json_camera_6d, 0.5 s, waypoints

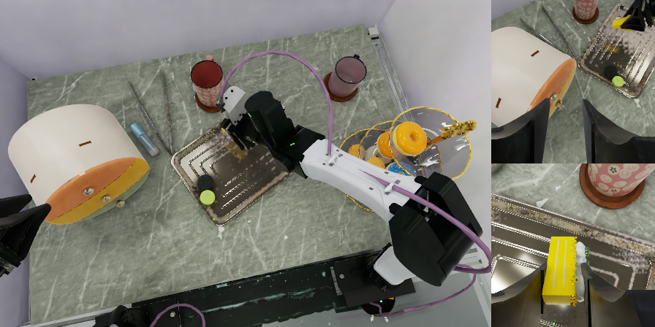R -30 -93 710, -65 -33 69, 59 -79 18, 33. L -305 59 384, 32 -71 62, 93 35 -9, 34. Camera 761, 0 -26 -97
{"right": {"position": [-0.030, -0.093, 0.710], "rotation": [-0.487, -0.518, -0.703, 0.586, -0.791, 0.177], "gripper": 0.033}, "left": {"position": [-0.305, 0.059, 0.384], "rotation": [0.150, -0.613, -0.775, 0.934, 0.346, -0.092], "gripper": 0.034}}

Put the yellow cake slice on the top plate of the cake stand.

{"right": {"position": [0.128, -0.153, 0.575], "rotation": [-0.550, -0.450, -0.703, 0.646, -0.763, -0.017], "gripper": 0.025}, "left": {"position": [-0.305, 0.059, 0.384], "rotation": [0.152, -0.613, -0.775, 0.934, 0.346, -0.091], "gripper": 0.035}}
